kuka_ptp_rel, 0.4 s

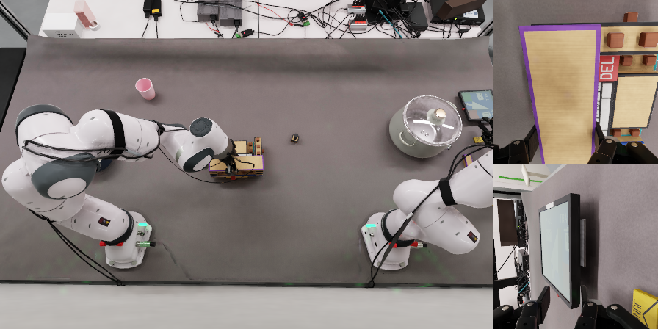R joints -47 38 -15 -112 100 122 -52, 467 -1020 59, 86 6 -50, -50 -3 -87, 39. L joints -20 7 -39 -147 -10 166 -140, 255 83 102, 2 -26 -96, 100 3 1, 64. Camera -154 26 1214, 34 1 -94, 1 -100 -1

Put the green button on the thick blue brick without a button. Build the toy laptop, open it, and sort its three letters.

R: GRIP(38.4)
L: PTP_REL {A1 -0.21, A2 0.13, A3 0.31, A4 0.12, A5 0.14, A6 0.00, A7 -0.02}
L: GRIP(23.3)
